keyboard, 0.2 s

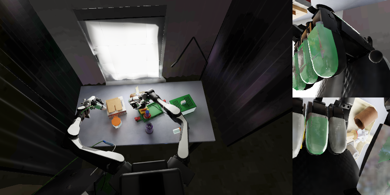R -164 1181 651, -83 14 54, -17 -98 -1, 41, tips 47 104 71, 48 38 74, 23 73 8, 36 71 -7, 49 71 -22. L -383 1132 596, 84 48 25, -45 35 82, 47, tips 26 -109 77, 27 -35 81, 18 -73 13, 35 -70 1, 50 -70 -13. Camera 1280, -2 86 51, 100 2 0

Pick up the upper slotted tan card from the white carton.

R> x3 L> a3 f4 w3 e2 j4 x3
